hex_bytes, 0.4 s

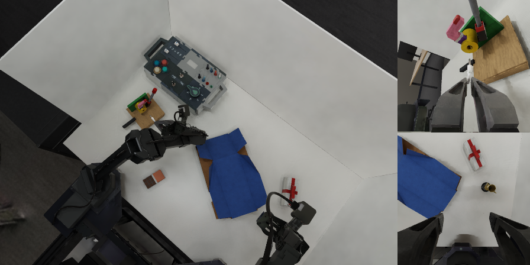R 253 923 -89, 17 97 20, 78 -1 -62, 67. L -167 1171 301, -88 31 37, 43 84 33, 4. Camera 1269, 1 98 22, 100 -1 0

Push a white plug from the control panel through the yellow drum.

80080080080080080000080C7FC7EE8007FF802FFF
